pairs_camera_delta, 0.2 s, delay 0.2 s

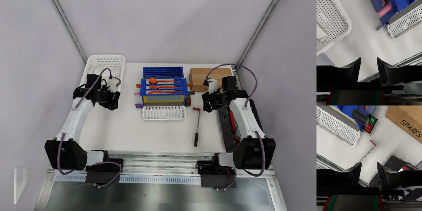R 278 3 921, -34 2 94, 85 -43 32, 51. L -252 -9 912, 30 1 95, 86 43 -27, 51. Camera 960, 0 -51 -86

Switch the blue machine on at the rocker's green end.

R: position x=+6 y=-9 z=-16 rotation rx=+1.6 ry=+4.2 rz=+1.0 grip=+1 | L: rotation rx=-0.1 ry=+0.0 rz=+0.0 grip=-1
